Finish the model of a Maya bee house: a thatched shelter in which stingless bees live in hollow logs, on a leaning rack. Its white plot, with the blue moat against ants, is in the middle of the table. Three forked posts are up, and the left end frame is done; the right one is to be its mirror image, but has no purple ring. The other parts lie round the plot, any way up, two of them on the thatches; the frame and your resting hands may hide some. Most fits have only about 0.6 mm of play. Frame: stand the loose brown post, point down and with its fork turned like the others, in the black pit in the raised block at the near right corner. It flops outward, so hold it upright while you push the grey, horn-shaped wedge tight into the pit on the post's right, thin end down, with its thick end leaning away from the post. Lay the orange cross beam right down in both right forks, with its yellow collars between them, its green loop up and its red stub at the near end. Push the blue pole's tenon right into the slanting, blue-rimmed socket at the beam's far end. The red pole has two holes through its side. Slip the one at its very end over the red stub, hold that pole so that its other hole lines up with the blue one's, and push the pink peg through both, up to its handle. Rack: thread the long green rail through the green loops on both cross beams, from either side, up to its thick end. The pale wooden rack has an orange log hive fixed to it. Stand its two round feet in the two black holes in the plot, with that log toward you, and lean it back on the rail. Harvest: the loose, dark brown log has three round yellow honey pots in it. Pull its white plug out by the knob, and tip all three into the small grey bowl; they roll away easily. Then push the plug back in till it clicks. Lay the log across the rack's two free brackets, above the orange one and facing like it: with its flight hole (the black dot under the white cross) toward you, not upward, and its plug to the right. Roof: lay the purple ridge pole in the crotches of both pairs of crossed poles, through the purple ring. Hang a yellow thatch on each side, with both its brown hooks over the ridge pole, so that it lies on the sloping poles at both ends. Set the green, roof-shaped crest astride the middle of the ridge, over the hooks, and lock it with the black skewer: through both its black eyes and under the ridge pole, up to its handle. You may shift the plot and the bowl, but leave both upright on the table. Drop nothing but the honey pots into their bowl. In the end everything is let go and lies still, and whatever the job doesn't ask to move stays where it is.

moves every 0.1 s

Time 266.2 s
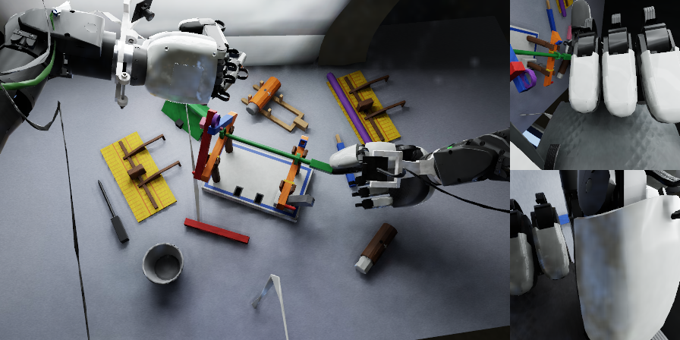C566 R528653323406509534489401496018 L476625357518584552596497472090

R523490512508499493511 L469493506501494501500
R530491517509499491511 L471494506501494501500
R532492518509500491509 L474494506501495501500
R535492521511501491507 L484497503501497501500
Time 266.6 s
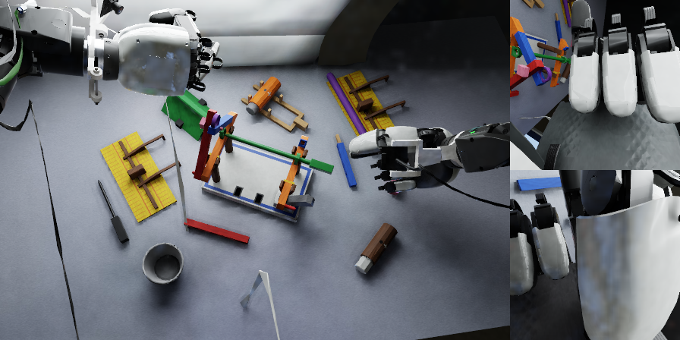C566 R537651328407515533479404484025 L466622359514583554598498478090

R536493521512500491506 L492499501
R533494519511500493505 L497500500
R534496519512500491500
R536499519513499489500
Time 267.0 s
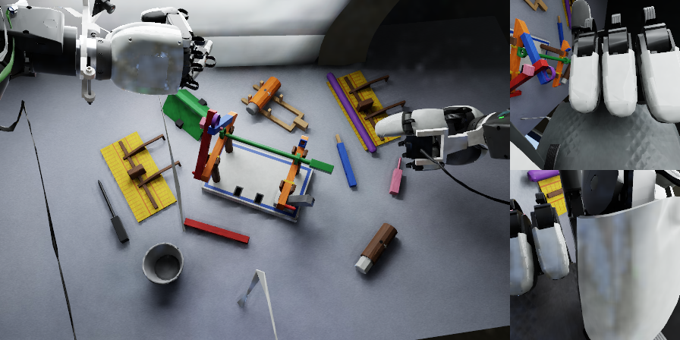C566 R548648336408519533470411467026 L465622359513583554598498479090

R527500514509500492500
R523499514509499491500
R522499515512496489500
R514496517514494489500
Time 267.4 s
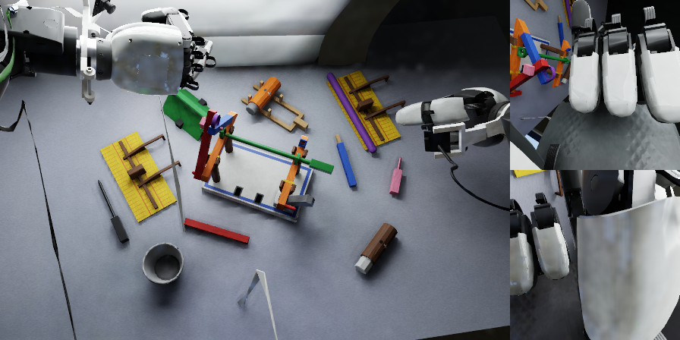C566 R557648342409526533460422452026 L465622359513583554598498479090

R506494518514493490500
R496494516513490490500
R489494515514489491500
R481494515513488492500
